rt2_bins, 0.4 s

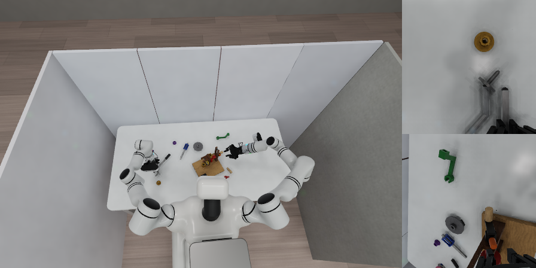R 396 -153 147, 18 64 -75, -80 -34 -49, 24. L 388 322 19, 5 -1 -100, -3 100 -1, 9. Camera -120 43 1356, 48 -3 -88, -4 -100 1

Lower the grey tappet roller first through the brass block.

0 128 128 128 128 128 128 156 119 123 171 120 115 119 255
